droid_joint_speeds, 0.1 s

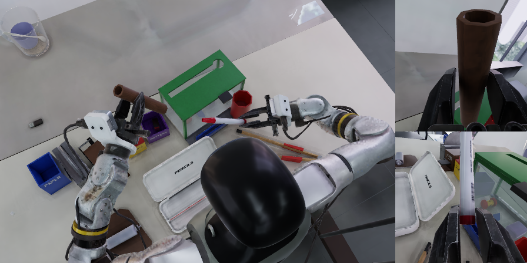R joints -7 -82 47 6 62 -52 49, 225 -159 117, 38 90 -23, 92 -35 16, 14. L joints -31 53 -2 -33 -98 31 17, 322 59 290, 74 -67 4, -62 -66 42, 25. Camera -51 124 968, 34 -19 -92, -49 -87 0

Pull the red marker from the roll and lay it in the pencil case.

[-0.11, -0.27, 0.07, -0.51, -0.49, 0.45, -0.40, 1.00, 0.31, 0.08, 0.59, 0.20, 0.27, 0.39, -0.35, 1.00]
